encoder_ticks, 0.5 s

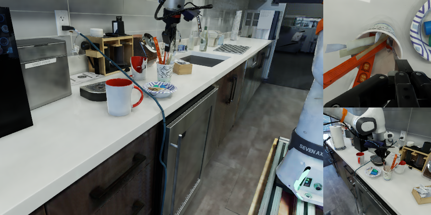R joints -10 8 -9 -110 -3 130 -32, 603 -212 185, 14 -11 -98, -23 96 -14, 3. Camera 81 644 338, 48 -78 -40, -83 -55 6
1939,2138,1943,791,2016,3522,1688,3

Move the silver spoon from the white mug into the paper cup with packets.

1936,2146,1945,795,2018,3531,1688,0
